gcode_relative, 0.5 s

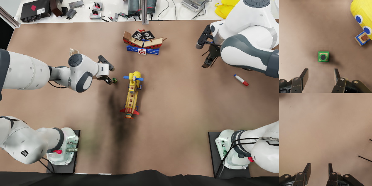R 398 -327 290, 0 0 -100, 84 -55 0, 38. L 396 256 85, 16 -17 -97, -70 -71 1, 56. Camera 10 0 946, 31 4 -95, 1 -100 -4

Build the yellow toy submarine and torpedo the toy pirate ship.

T1 G91 G1 X0.0 Y0.0 Z0.0 A0.0 B0.0 C0.0 S38.2
T2 G91 G1 X-0.1 Y-0.6 Z0.8 A0.0 B0.0 C0.0 S56.2
